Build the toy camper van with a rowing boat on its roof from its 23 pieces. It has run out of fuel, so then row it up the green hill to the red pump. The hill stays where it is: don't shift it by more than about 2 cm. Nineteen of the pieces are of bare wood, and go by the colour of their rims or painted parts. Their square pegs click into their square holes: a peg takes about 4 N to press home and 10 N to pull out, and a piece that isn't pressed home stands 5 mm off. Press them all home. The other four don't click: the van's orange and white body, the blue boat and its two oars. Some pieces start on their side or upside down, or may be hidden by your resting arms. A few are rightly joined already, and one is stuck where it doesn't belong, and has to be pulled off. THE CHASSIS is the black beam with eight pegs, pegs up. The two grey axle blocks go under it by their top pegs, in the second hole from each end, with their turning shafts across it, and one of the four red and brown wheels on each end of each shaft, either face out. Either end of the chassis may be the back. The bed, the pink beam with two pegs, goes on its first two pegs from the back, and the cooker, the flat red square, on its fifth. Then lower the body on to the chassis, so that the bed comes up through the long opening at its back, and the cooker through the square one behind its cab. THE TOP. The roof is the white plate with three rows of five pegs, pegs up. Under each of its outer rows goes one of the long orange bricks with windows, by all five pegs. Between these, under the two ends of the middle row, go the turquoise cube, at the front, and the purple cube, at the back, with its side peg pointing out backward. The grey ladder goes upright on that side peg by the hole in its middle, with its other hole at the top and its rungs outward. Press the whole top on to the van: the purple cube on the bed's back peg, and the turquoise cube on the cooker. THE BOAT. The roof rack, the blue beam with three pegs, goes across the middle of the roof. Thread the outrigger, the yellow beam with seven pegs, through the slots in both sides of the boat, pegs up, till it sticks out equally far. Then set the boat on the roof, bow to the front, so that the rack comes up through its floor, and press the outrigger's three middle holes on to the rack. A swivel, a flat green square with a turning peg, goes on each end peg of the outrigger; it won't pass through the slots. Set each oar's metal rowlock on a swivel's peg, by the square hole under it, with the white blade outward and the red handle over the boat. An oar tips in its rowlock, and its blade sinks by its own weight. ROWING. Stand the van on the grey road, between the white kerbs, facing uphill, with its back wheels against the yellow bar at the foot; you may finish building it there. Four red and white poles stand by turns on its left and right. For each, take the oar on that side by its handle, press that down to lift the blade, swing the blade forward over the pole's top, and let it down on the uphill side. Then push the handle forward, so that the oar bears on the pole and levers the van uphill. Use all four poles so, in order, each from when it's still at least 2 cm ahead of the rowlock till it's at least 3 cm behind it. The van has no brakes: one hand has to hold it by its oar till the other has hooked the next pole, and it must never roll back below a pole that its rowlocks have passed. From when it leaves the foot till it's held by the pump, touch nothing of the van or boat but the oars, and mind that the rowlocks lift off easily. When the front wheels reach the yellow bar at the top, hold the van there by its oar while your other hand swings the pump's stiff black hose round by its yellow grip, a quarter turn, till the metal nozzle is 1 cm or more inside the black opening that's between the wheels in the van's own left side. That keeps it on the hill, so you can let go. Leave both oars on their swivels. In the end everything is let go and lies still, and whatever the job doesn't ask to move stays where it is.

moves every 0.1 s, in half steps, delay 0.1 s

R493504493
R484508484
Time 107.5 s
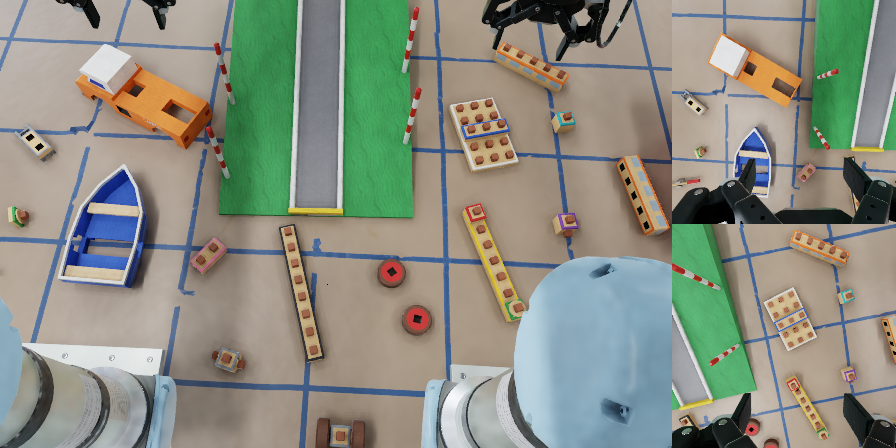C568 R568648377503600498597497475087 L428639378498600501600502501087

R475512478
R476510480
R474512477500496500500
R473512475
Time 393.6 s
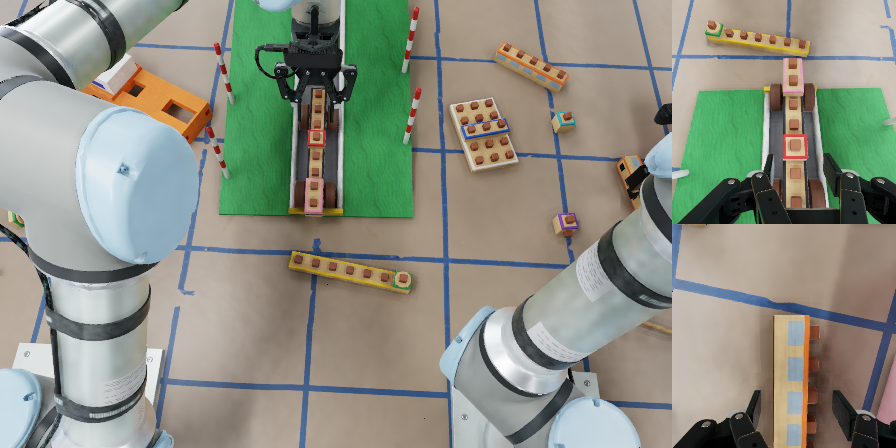C568 R651721358500600500599500515071 L490694379499591459400500503053

R499512498
R500512500
R500512500
R500512500
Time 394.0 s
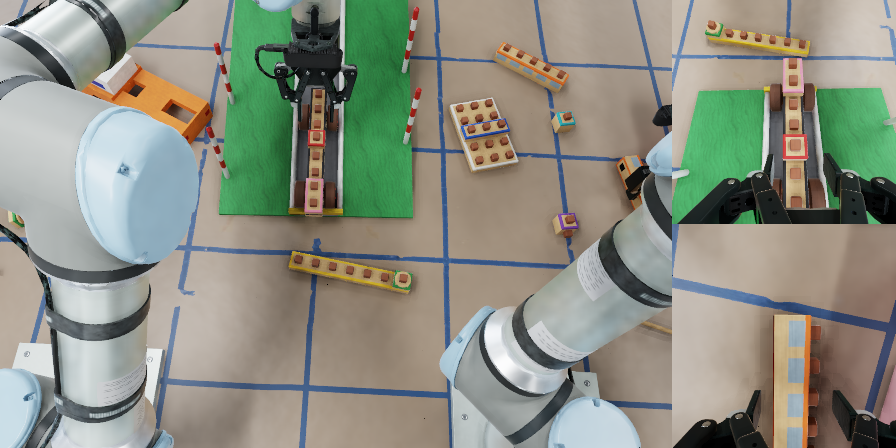C568 R651722358500600500599500515071 L490694379499591459400500503053

R499512498
R499512498
R499512498
R499510498498500501460
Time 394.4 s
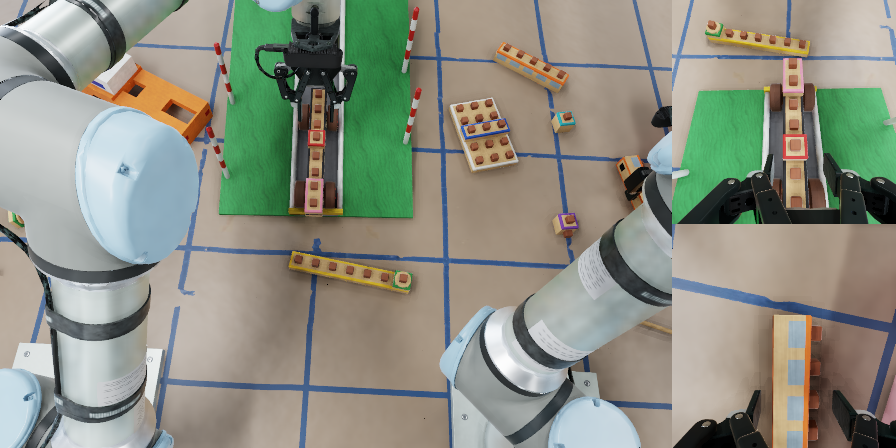C568 R651723358500600500599500515071 L490694379499591459400500503053

R499508498498500501460
R499506498498500501460
hold
R500502500498500501460
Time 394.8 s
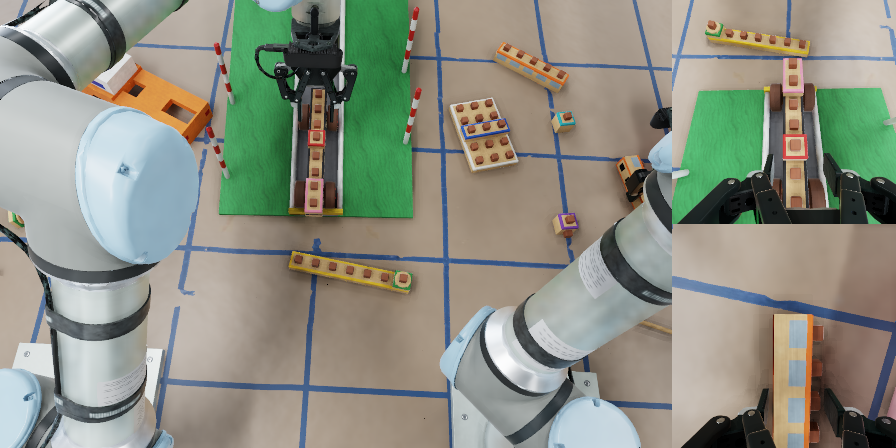C568 R651724357500600500599500515050 L490694379499591459400500503053

R501502502500500500460
R501502502500500500460
R500502500500500500460
hold
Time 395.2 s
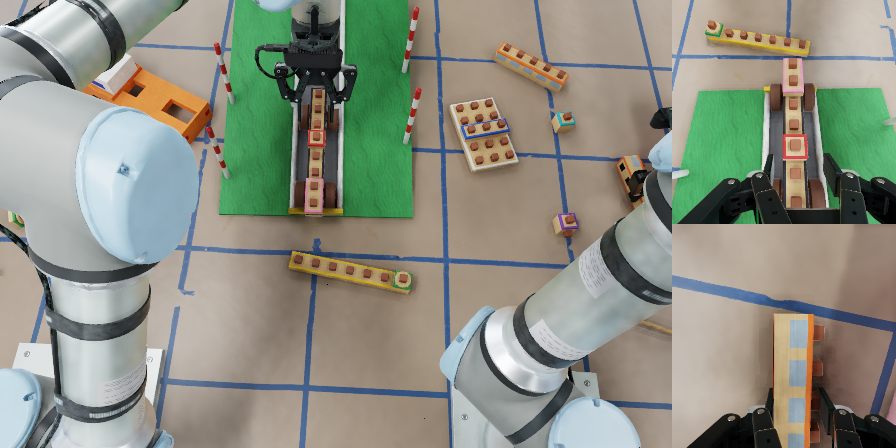C568 R651724357500600500599500515044 L490694379499591459400500503053

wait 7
R500490500
R498478501
R498468501
R491460501502498499490
R485456503503494498490
R477458502505492497490
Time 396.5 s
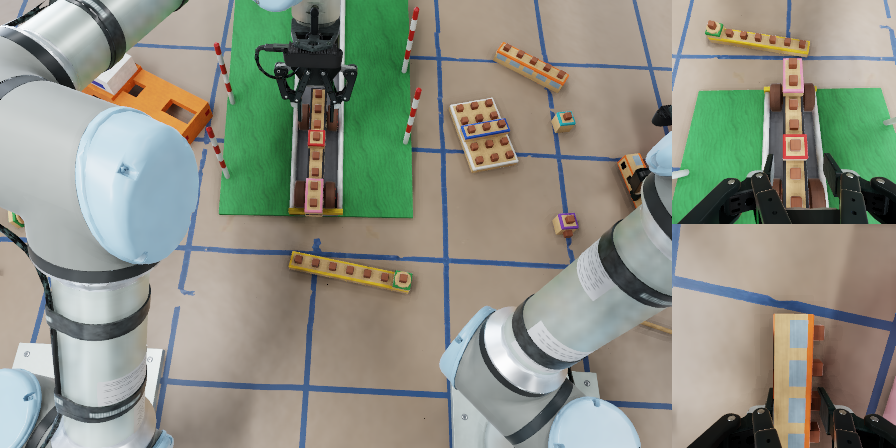C568 R650722357499600499599501515044 L490694379499591459400500503053

R471460503505490497490
R468464500505490497490
R464468501506490498490
R461470500508488497490
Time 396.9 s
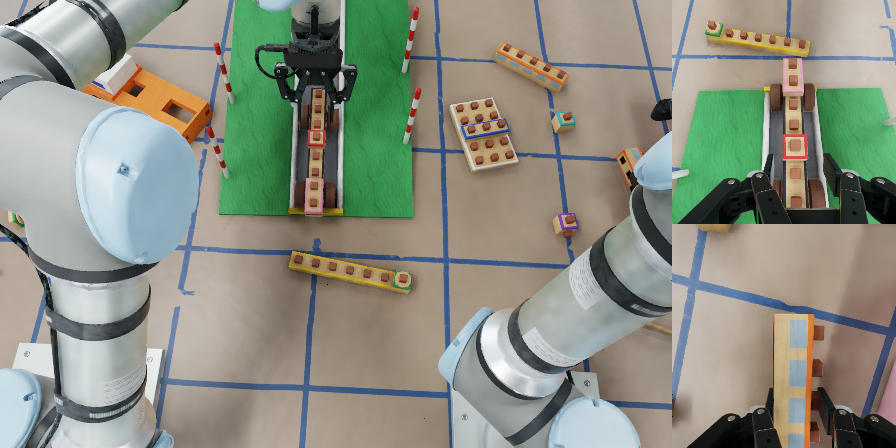C568 R647717357501600501598499519044 L490694379499591459400500503053

R460472501508486497490
R458474502509486496490
R458474502509486496490
R455474502509486496490
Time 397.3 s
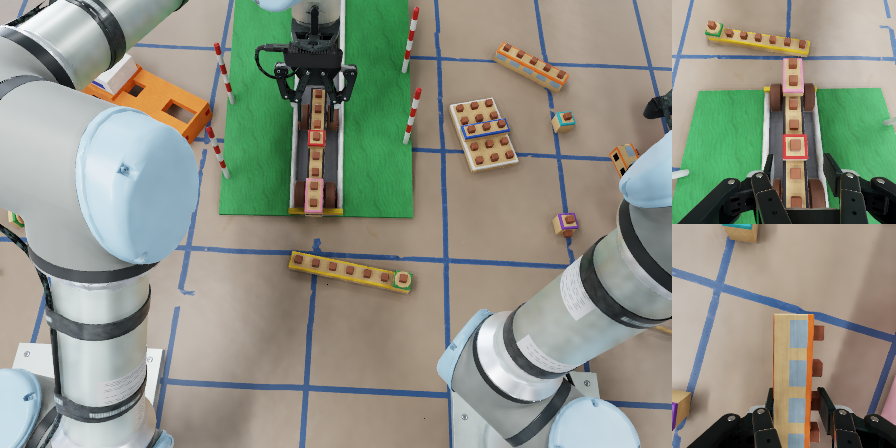C568 R643714358502600504597497524044 L490694379499591459400500503053

R455474502508484497490
R462478502508486497490
R462478502508486497490
R461480500508486497490
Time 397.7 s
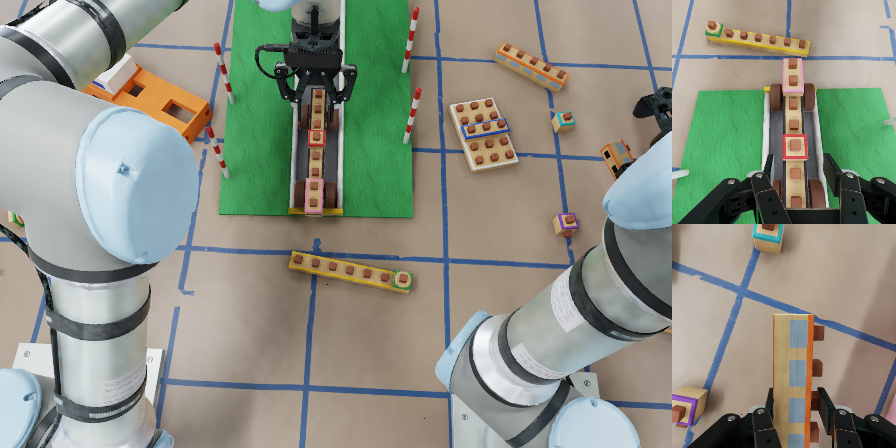C568 R638711358503600507595495529044 L490694379499591459400500503053

R458478500509486499490
R457478501509486499490
R455478502509486499490
R455478502510484498490
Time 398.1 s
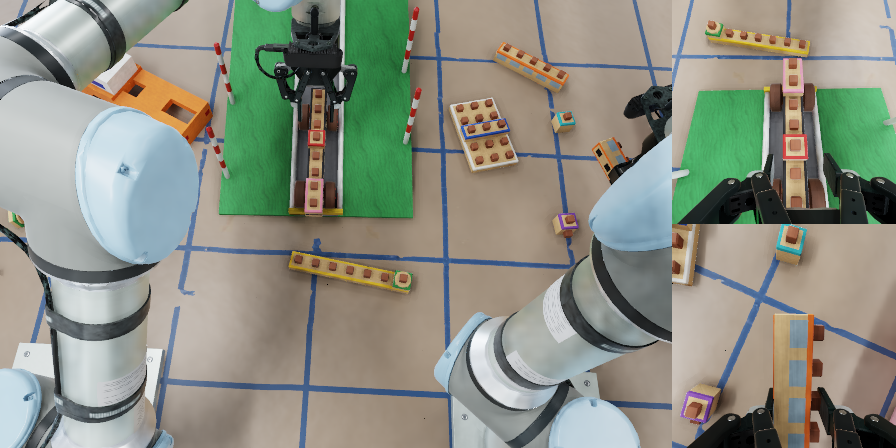C568 R633709358503599511594494535044 L490694379499591459400500503053

R452478501510484498490
R460482501508486497490
R460482501509486499490
R460482501509486499490
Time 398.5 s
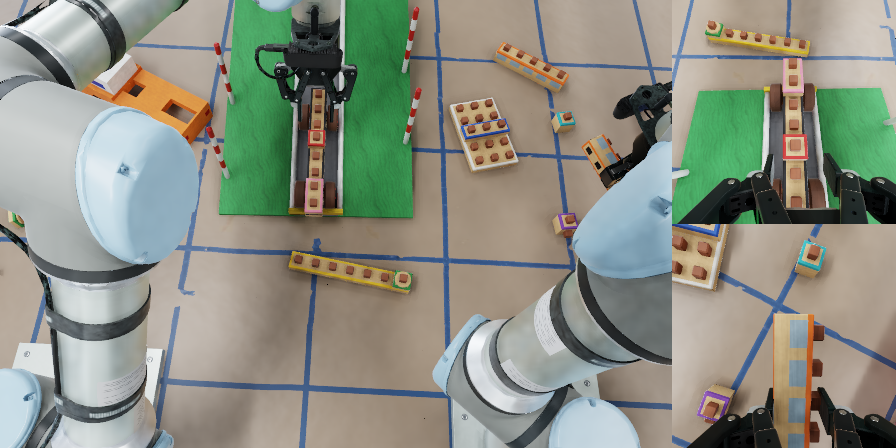C568 R628706358503599514591492540044 L490694379499591459400500503053

R457482501509486499490
R455480502509484499490
R452480501510484498490
R452480501510484498490
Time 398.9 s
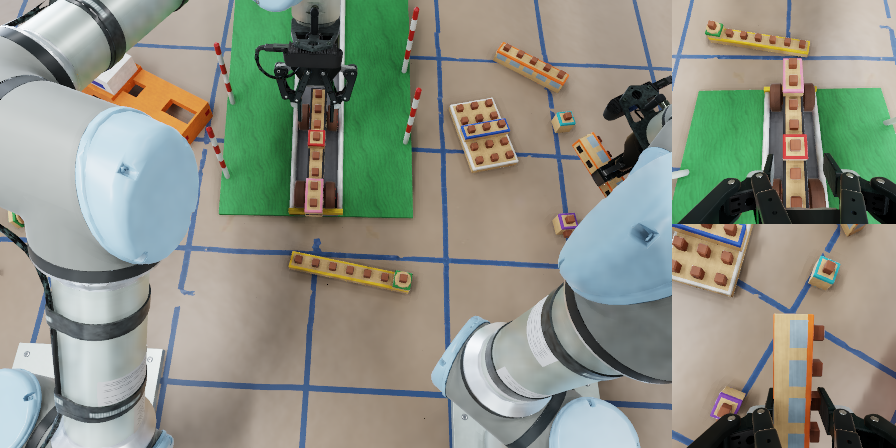C568 R623704358502598518589490545044 L490694379499591459400500503053

R452480501510484498490
R464484501509488499490
R464486501507486500490
R461486500507486500490
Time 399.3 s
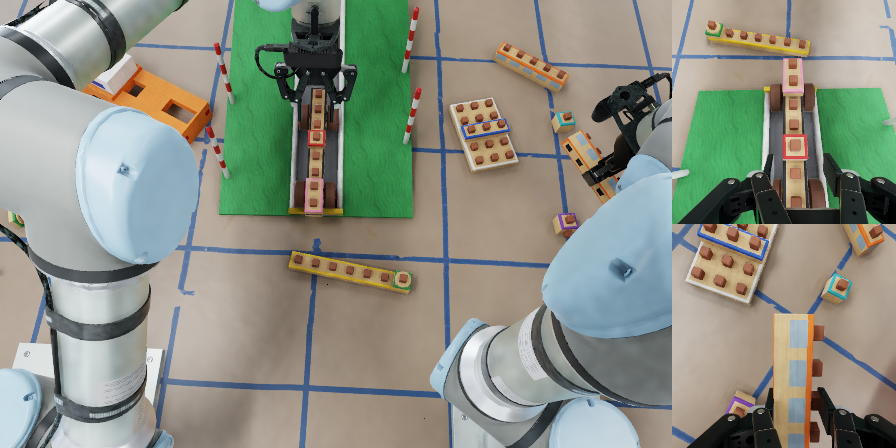C568 R618702358502598522586487550044 L490694379499591459400500503053

R457484501510484500490
R455484502510484500490
R452482501510484500490
R452482501510484500490
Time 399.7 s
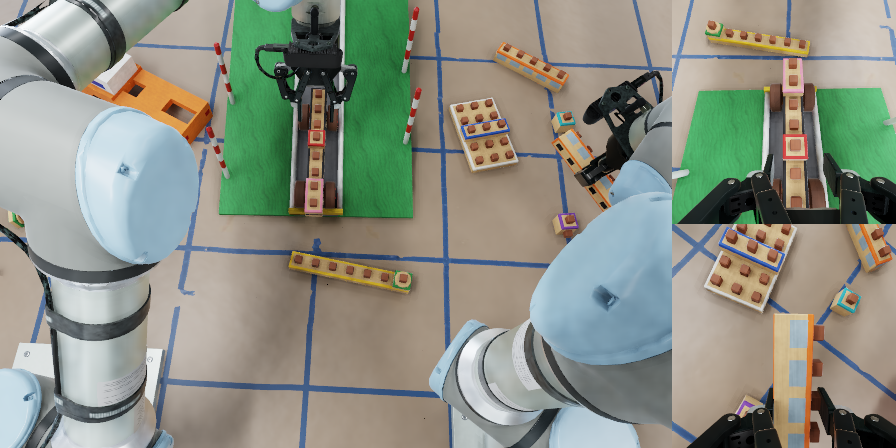C568 R613701358500597525582486555044 L490694379499591459400500503053

R454482500510484500490
R454482500510484500490
R452482501510484500490
R452482501510482500490
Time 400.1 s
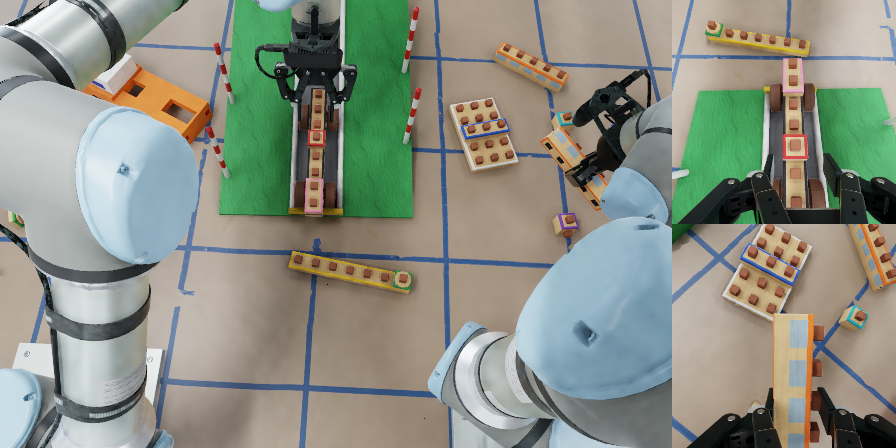C568 R607699358498596528579484560044 L490694379499591459400500503053

R452484501510482500490
R452484501510482500490
R451484500510482500490
R454484500510484500490
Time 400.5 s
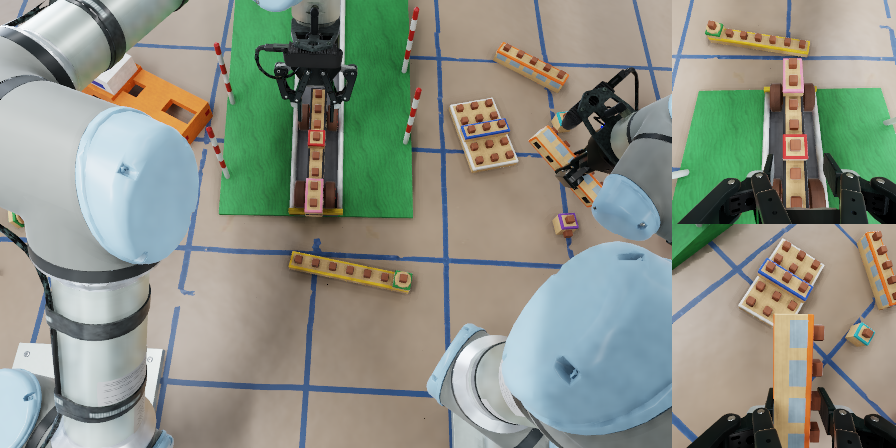C568 R602697359496595532574482564044 L490694379499591459400500503053

R454484500510484500490
R452484501511484502490
R452484501511484502490
R452484501511482502490
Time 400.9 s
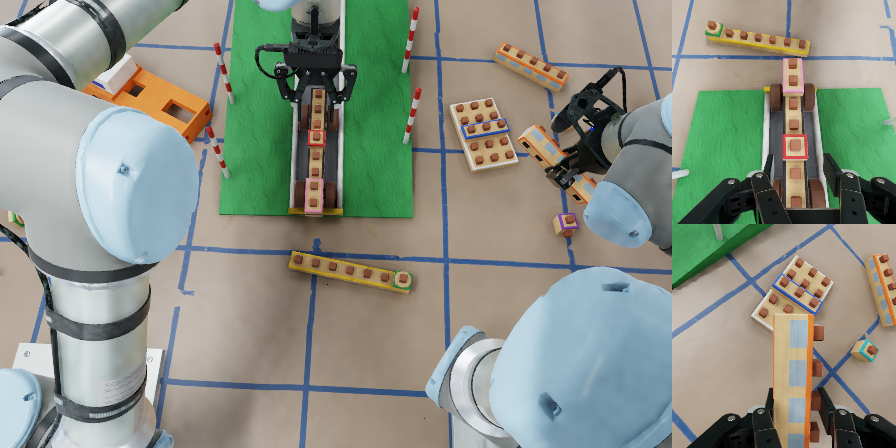C568 R596695359493593535570479569044 L490694379499591459400500503053

R451484500511482502490
R450484501511482502490
R454486500509484503490
R454486500509484503490 L503496501499502498500
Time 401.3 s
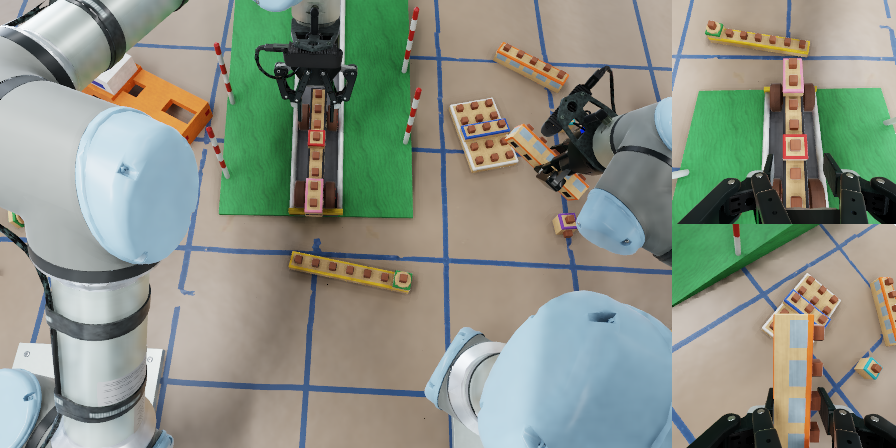C568 R591693359490592538565477572044 L490694379499591459400500503053

R454486500509484503490 L503492501
R454484500509484503490 L504488502498504497500
R452484501509482503490 L503486501
R451484500509482503490 L503484501497504495500
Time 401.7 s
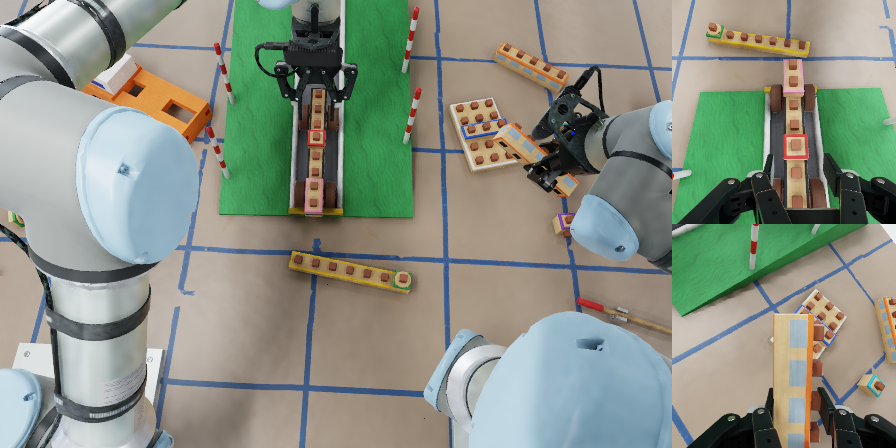C568 R585692359486590541560475576044 L491693379499591459400500503053

R450486501509482503490 L503484501497504495500
R454488500509484503490 L503486501
R454488500509484503490 L503484501498504494506
R454486500509484503490 L504482499497506492506
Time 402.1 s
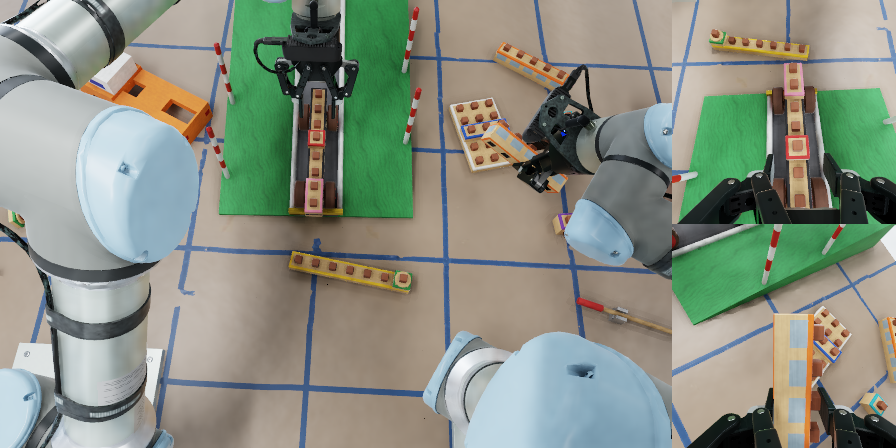C568 R579690359481588543555473579044 L491691379500591458400503505053

R451486500509484503490 L506478498496508491506
R451486500509484503490 L508476497495508489506
R451486500511482505490 L508474497495508489500
R450486501511482505490 L508474497494508487500
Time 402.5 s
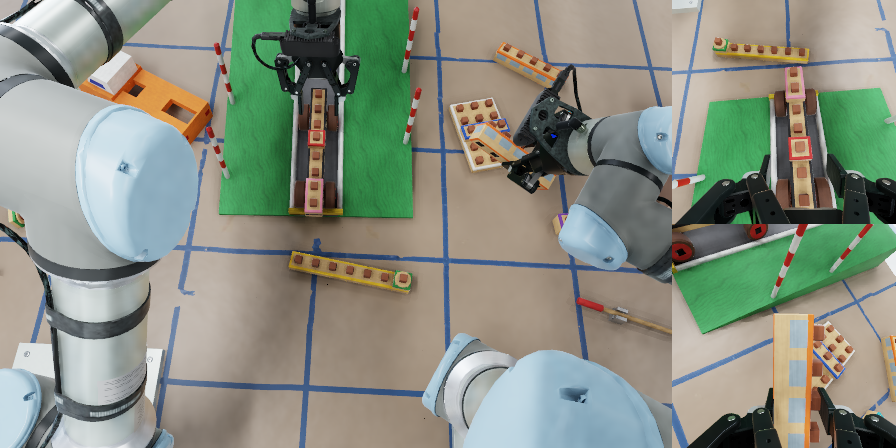C568 R574689359477586545550471581044 L492689379502590457400506508059

R454486500508484504490 L508476497495508489500
R454486500508484504490 L509476496495510489500
R454486500508484504490 L509476496494510487500
R451488500509484506490 L511476495494510487500
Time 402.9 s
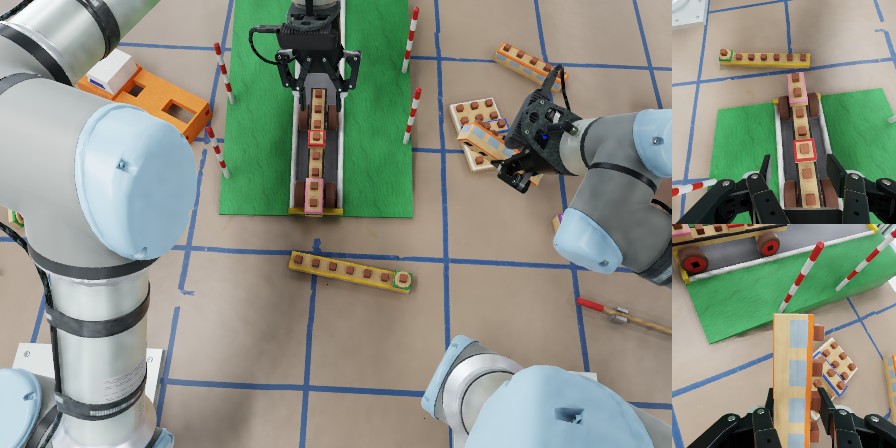C568 R569687359473584546545469584044 L493685378505589454401511511059

R450488498509484506490 L510476493493512486500
R450488498509482506490 L511476492493512486500
R448486499509482506490 L511476492493512486500
R453488499508484504490 L510476493493510486500
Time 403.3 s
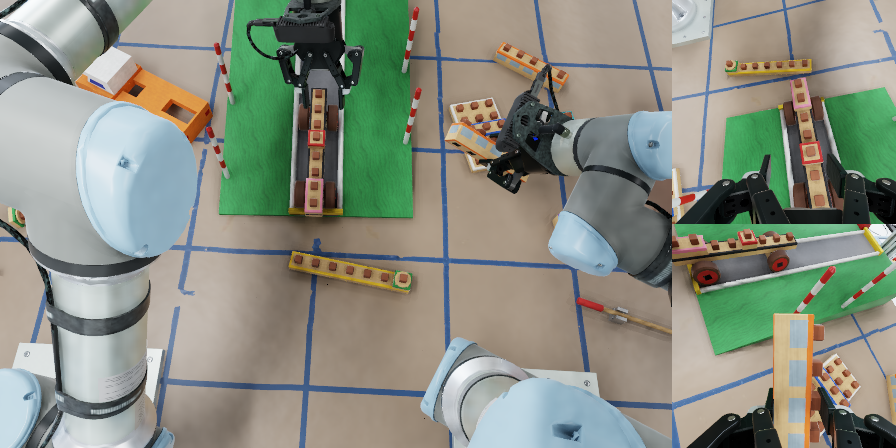C568 R563686359467582547540467585044 L495682377507587452403517516059

R453488499508484504490 L510478493493510486500
R451488500508484504490 L510478493493510486500
R451488500509484506490 L511478492493510486500
R450488501509484506490 L511478492491512487500
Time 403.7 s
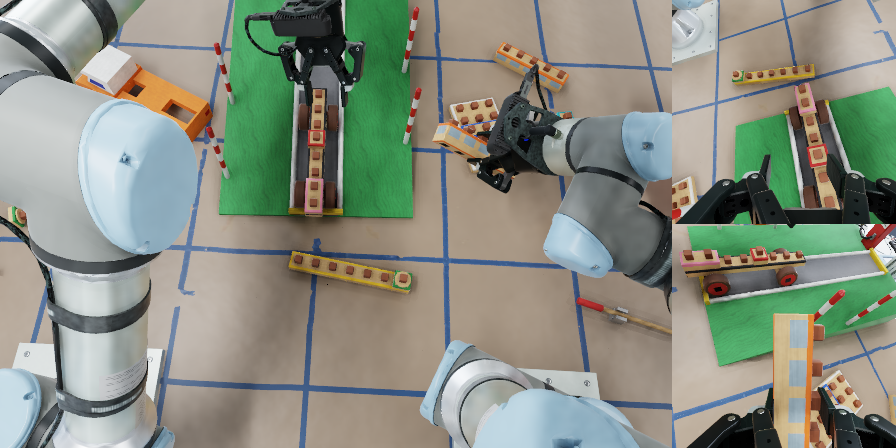C568 R557684359463580547535465587044 L496680376510585449405523519059

R448488499507484507490 L511478492491512487500
R448490499507482507490 L511478492491512487500
R450490498507484507490 L510478490491512487500
R451490500507484507490 L510480490491510487500
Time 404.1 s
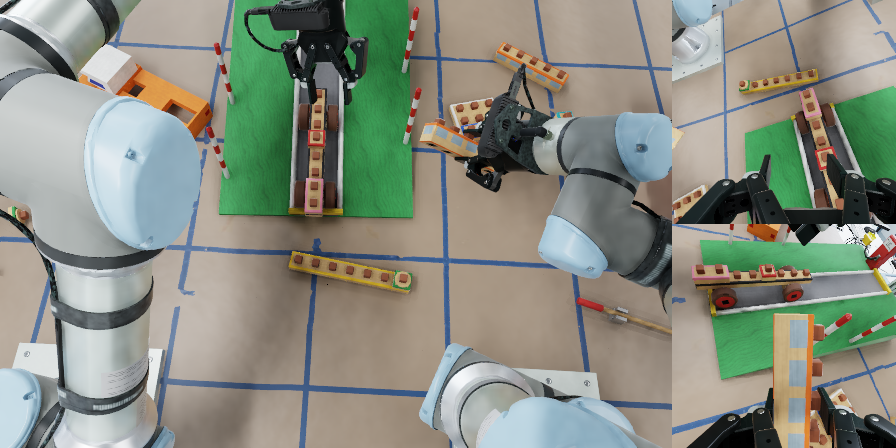C568 R551683359457577547530463588044 L498677375512583445407529523059

R451490500507484507490 L510480490491510487500
R451490500507484507490 L512480489492510489500
R448490499507482507490 L512480489492512489500
R448490499507482507490 L512480489492512489500
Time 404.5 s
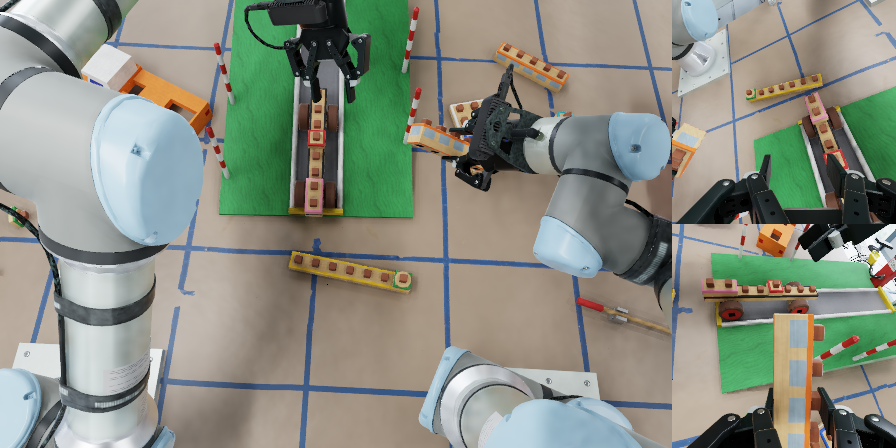C568 R545682359452575546525462589044 L499674374514580442410535526059

R450490501507482507490 L512480489491512487500
R450488501507484507490 L514480488489512488500
R460490501506488505490 L510484490492508491500
R460490501506488505490 L510486490492508491500
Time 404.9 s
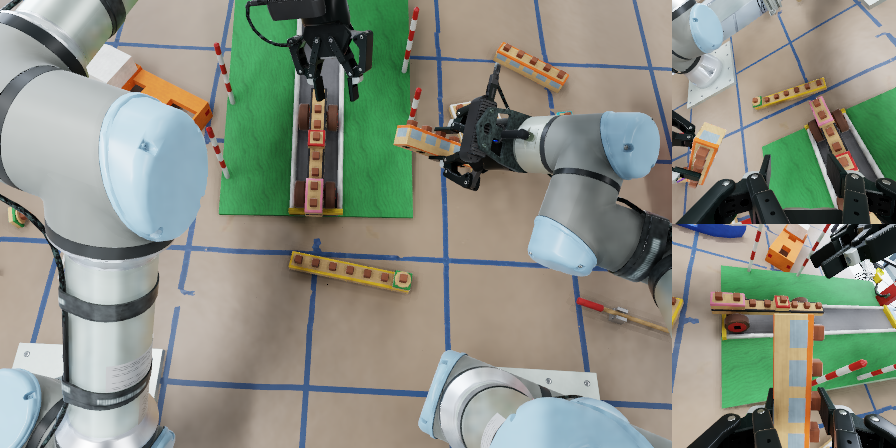C568 R539681359447572544520460589044 L500672373515577438413540529059

R460492501506488505490 L512486489492508491500
R457492501505486507490 L511484488490510490500
R452492501505484507490 L512484486490510490500
R451492503505484507490 L512482486489512488500
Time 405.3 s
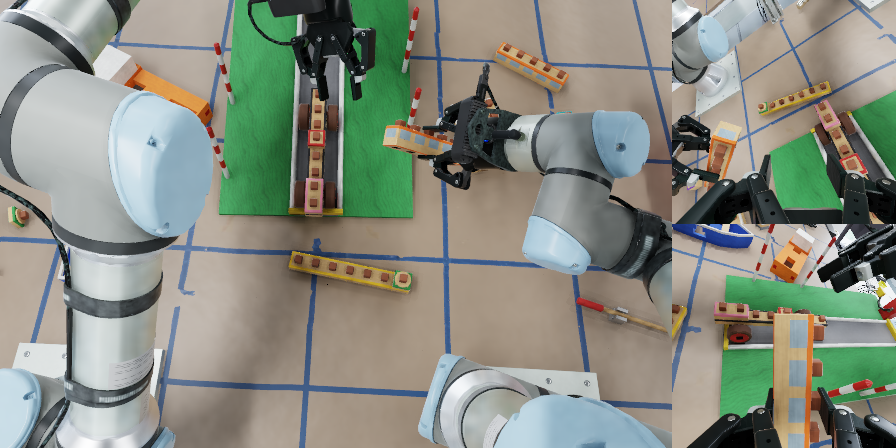C568 R534680359443570543516459590044 L501670372516574435416545530059

R450492501506484508490 L514482485489512488500
R452492501507484507490 L512484486490510490500
R460492501506488505490 L511486488492508491500
R461494500506488505490 L511488488492508491500
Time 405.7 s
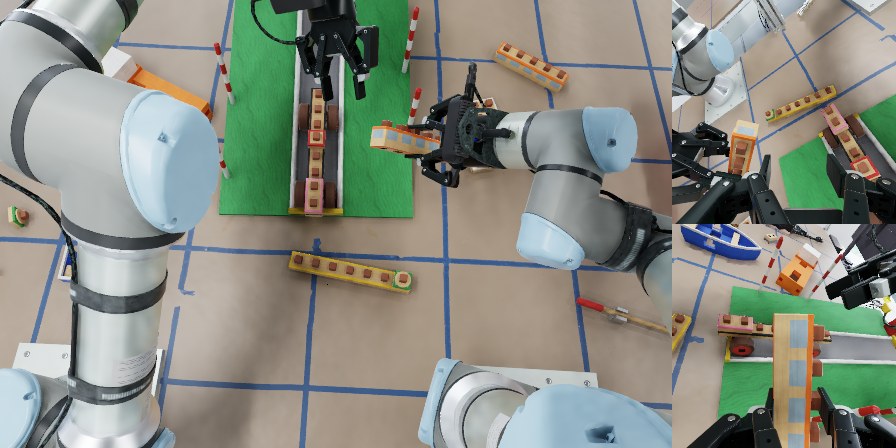C568 R529680359438567540512458590044 L503668370516571431419550532059

R464496501503488505490 L511490488493508493500
R467498501503490505490 L511490488493508493500
R468498500503490505490 L511492488493508493500
R471498501503490505490 L508492487493508493500
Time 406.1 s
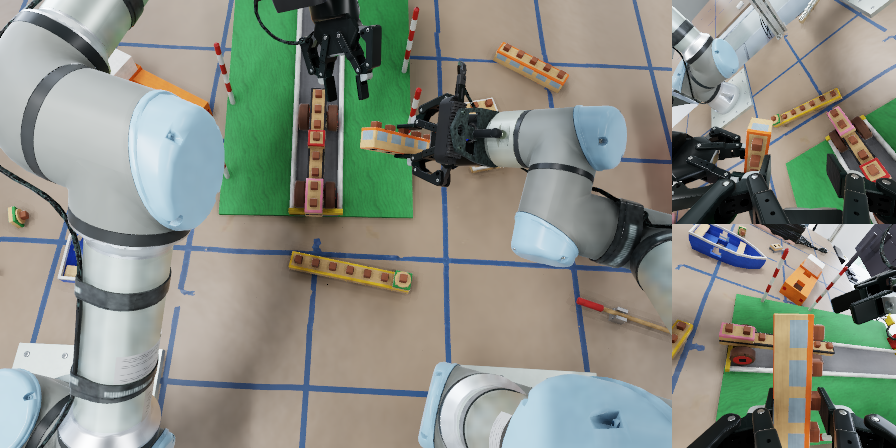C568 R524679359435566538508456590044 L504666369516568429422553533059

R474498501503490505490 L509492489493506493500
R475498503503492505490 L508494490494506495500
R477498502503492505490 L508494490494504495500
R480498502502494503490 L506496491497504495500
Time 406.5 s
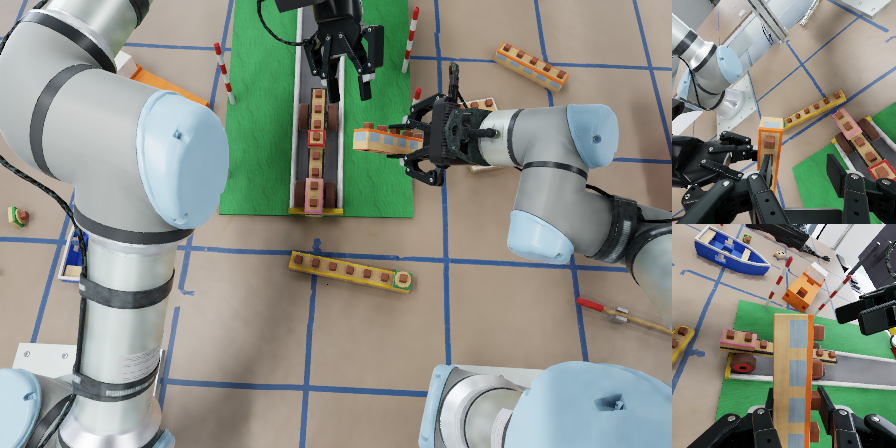C568 R521679359432564536506456589044 L505665367516566426425556534059

R481498501502494503490 L506496491497504495500
R484498501504494502490 L504496492498504497500
R488498501 L504498495
R488500501 L504498495496502498500
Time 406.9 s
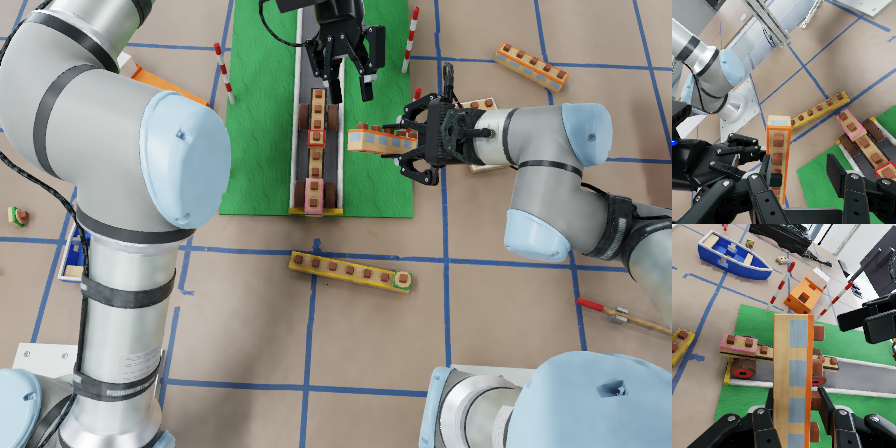C568 R519680359430563535504455589044 L506664366516564425426558534059

R491502501 L504500495
R491504501 L504502492
R493504500 L504502492499502498500
R493506500 L504502492
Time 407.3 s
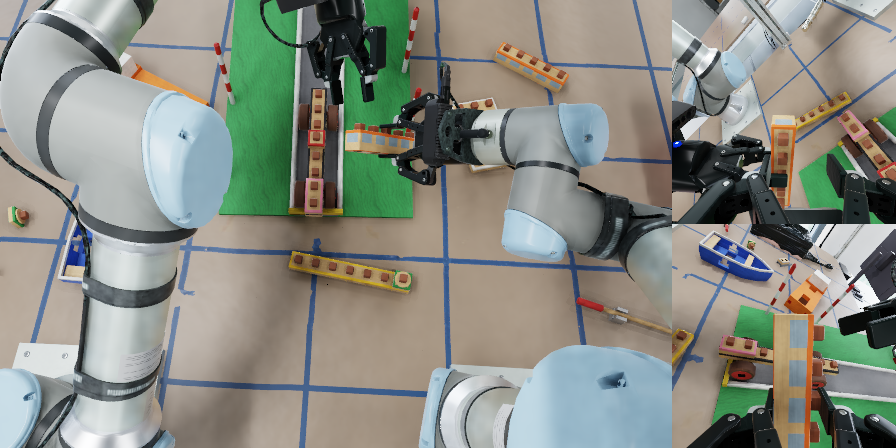C568 R518680359430562535503454589044 L506664366516563424427559534059

R492506498 L503502493499502498500
R492506498 L503502493
R494506499 L503500493499502498500
R494506499501498502490 L503500493
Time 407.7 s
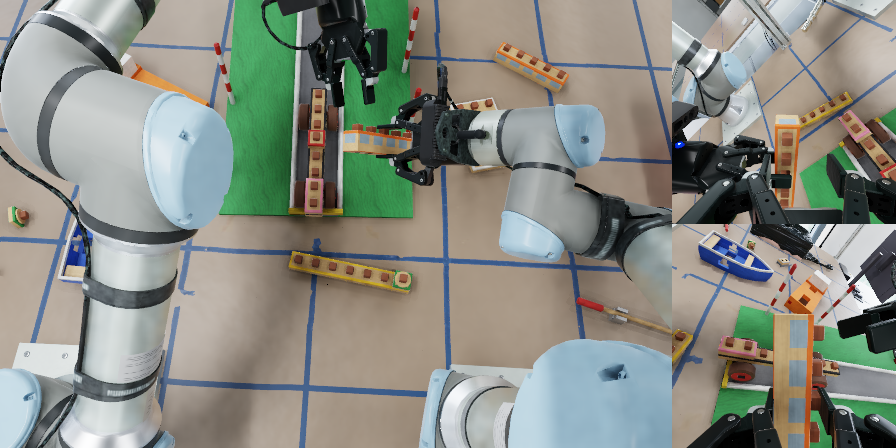C568 R517680359430562535503454589044 L506665365516563424427560534059

R494506499 L503498493499502498500
R494506499 L502498492
R492506498 L502498492496502498500
R493506497 L502500492
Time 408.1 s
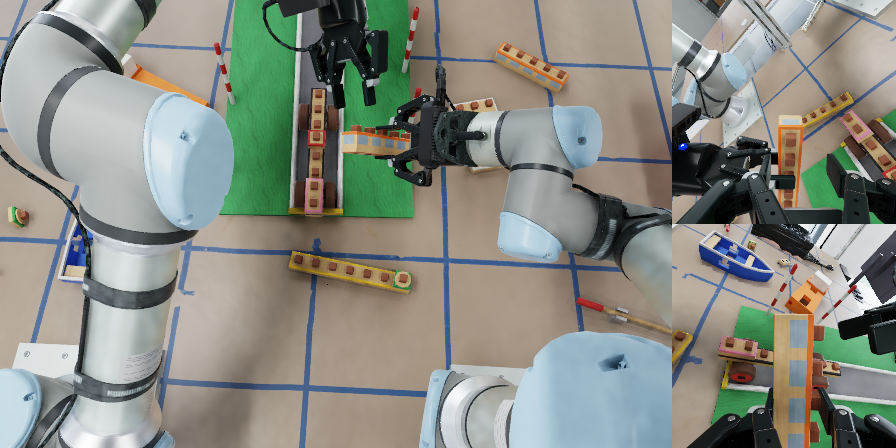C568 R516681359429562534503454589044 L507665364516562423428560534059

R494504499 L503498493
R496502498 L502500496
hold
hold
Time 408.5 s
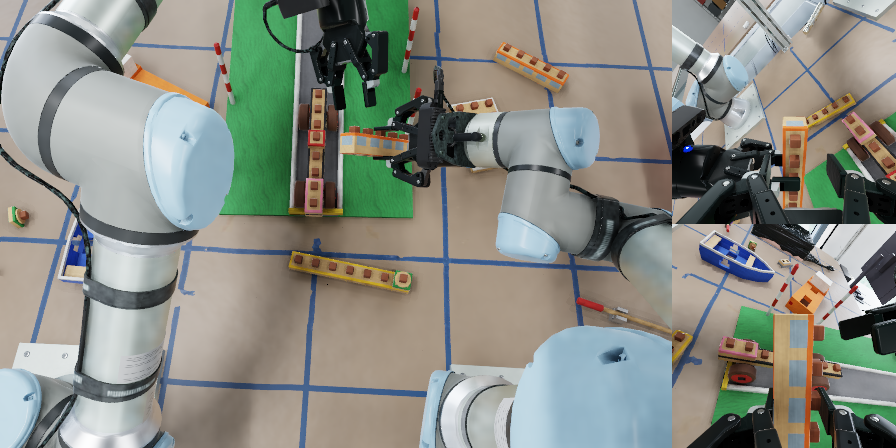C568 R516682359429561534503454589044 L507665364516561423429561534059

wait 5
L502506492
L503512483
L504514478
L505514475
L503514473
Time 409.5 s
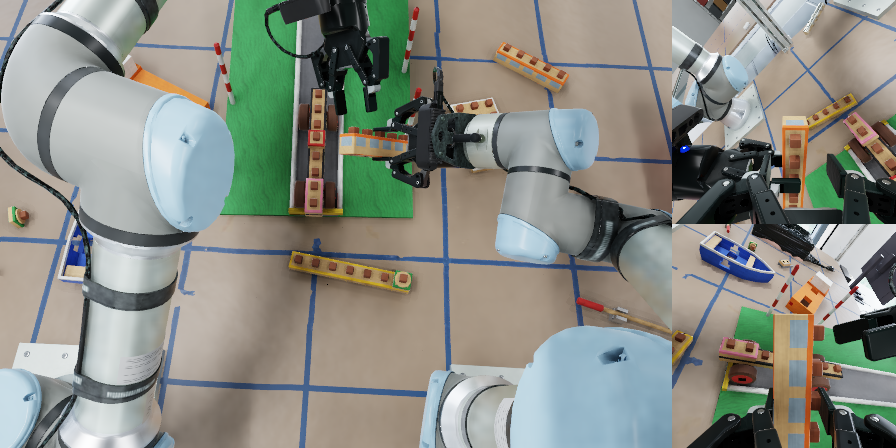C568 R515682359429561534503454589044 L507666362516561422429561534059

L505514475
L503514476
L504512478
L504512481
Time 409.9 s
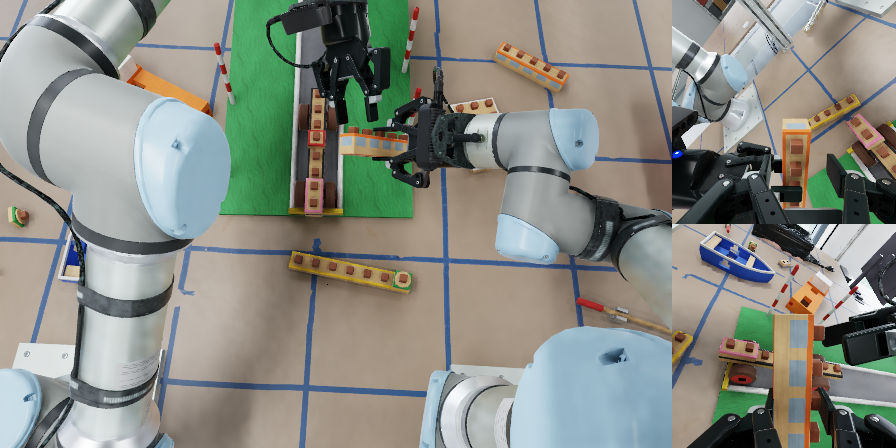C568 R515682359429561534503454589044 L508668359516561422429561534059

L502510482
L503508483
L501508484
L503506486
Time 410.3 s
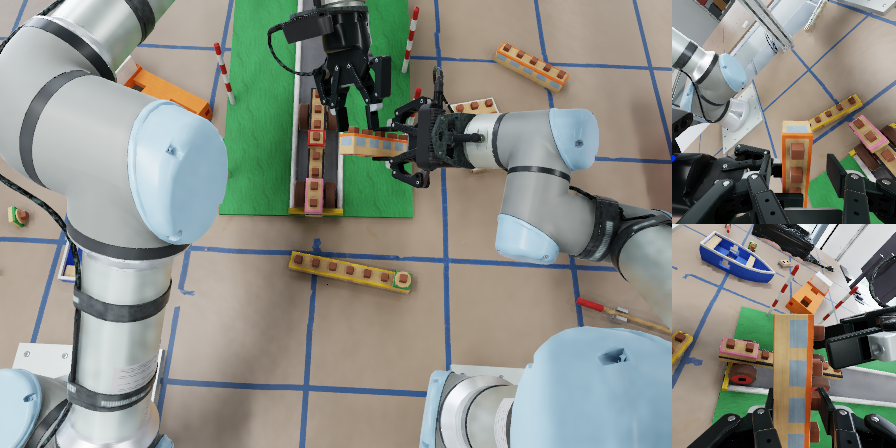C568 R515682359429561534503454589044 L508670357516561422429561534059

L502506489
L502504489
L502504489
L502504492
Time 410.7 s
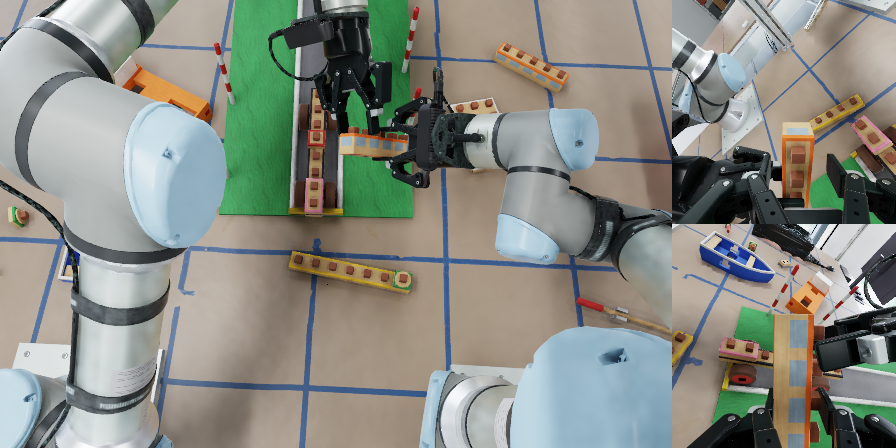C568 R515682359429561534503454589044 L509671355516561422429561534059

L502502492
L500502493
L500502493
L500502493
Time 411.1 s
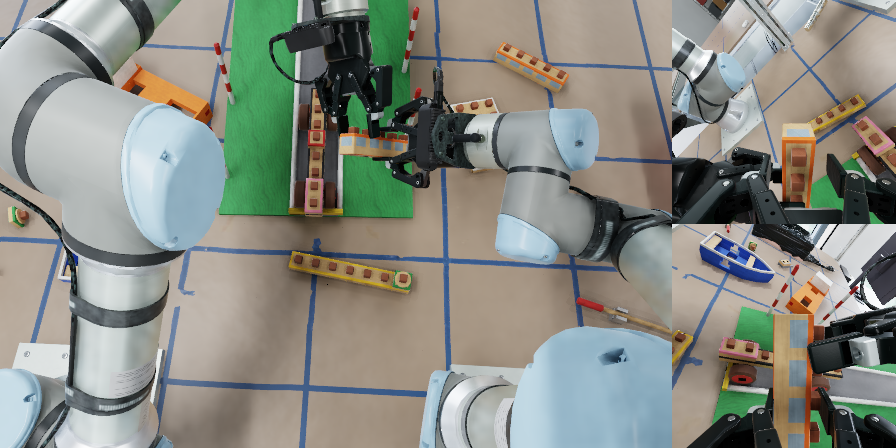C568 R515682359429561534503454589044 L509672354516561422429561534059

L500502493
L503502493
L503502493
L503502493
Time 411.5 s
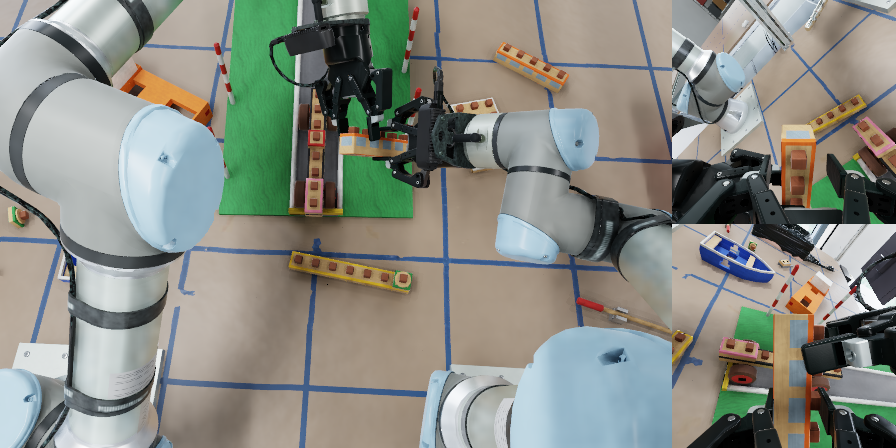C568 R515682359429561534503454589044 L509673354516561422429561534059

L500502493
L500500493
L501500494
L499498496502500499460
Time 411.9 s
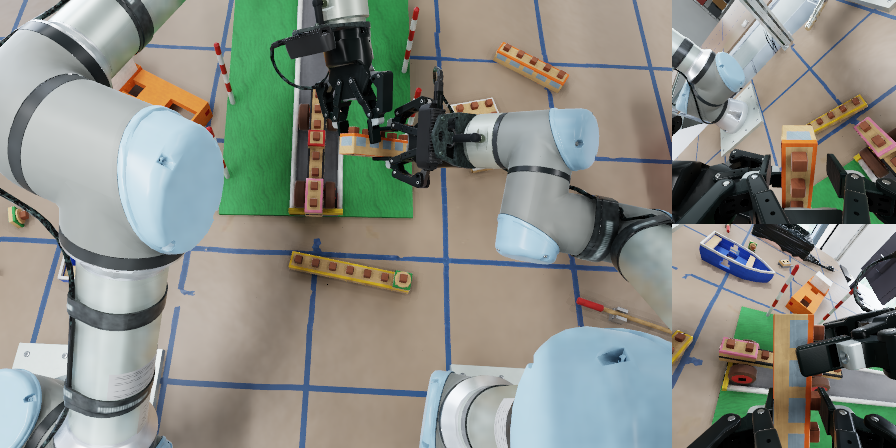C568 R515682359429561534503454589044 L509673353516561422429561534059

L501498497502500499460
L499498498502500499460
hold
L500496500502500499460
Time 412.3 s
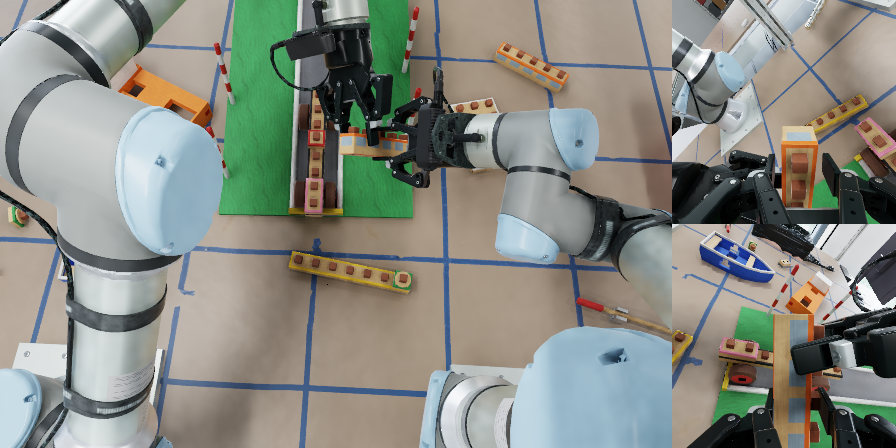C568 R515682359429561534503454589044 L509674353516561422429562534043

L500496500502500499464
L500496500500500500468
L500496500500500500468
L500496500500500500468
